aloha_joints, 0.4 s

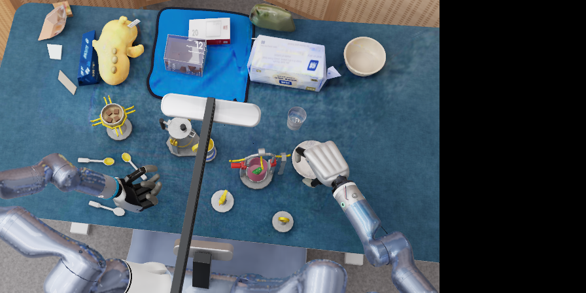R joints -6 -70 53 -116 68 -14 178, 332 -216 172, -10 55 -83, 88 45 19, 43, tips -18 95 123, -32 133 138, -27 82 75, -44 82 67, -61 88 57. L joints -34 -57 -29 -113 76 -24 207, 304 164 111, 92 -32 -23, -25 -5 -97, 28, tips 32 94 114, 58 124 134, 54 83 87, 90 89 99, 80 91 59. Camera -82 -48 1505, 32 3 -95, 11 -99 0
[-0.598, -0.994, -0.500, -1.973, 1.333, -0.425, 3.618, 0.27, 0.032, 0.094, 0.114, 0.058, 0.124, 0.134, 0.054, 0.083, 0.087, 0.090, 0.089, 0.099, 0.080, 0.091, 0.059, -0.111, -1.229, 0.931, -2.032, 1.181, -0.236, 3.105, 0.41, -0.018, 0.095, 0.123, -0.032, 0.133, 0.138, -0.027, 0.082, 0.075, -0.044, 0.082, 0.067, -0.061, 0.088, 0.057]

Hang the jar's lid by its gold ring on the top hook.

[-0.598, -0.994, -0.500, -1.973, 1.333, -0.425, 3.618, 0.33, 0.031, 0.094, 0.113, 0.058, 0.123, 0.134, 0.054, 0.083, 0.087, 0.090, 0.089, 0.099, 0.080, 0.091, 0.059, -0.106, -1.177, 0.699, -1.975, 0.874, -0.534, 3.047, 0.46, -0.017, 0.095, 0.123, -0.032, 0.133, 0.138, -0.027, 0.082, 0.075, -0.044, 0.082, 0.067, -0.061, 0.088, 0.057]
